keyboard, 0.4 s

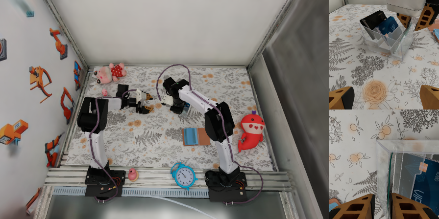R 69 875 484, 7 99 10, 35 -12 93, 15. L -92 882 530, 96 27 8, 8 -1 -100, 66. Camera 946, -1 87 48, 100 1 0

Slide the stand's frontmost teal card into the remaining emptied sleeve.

R> d1 z6
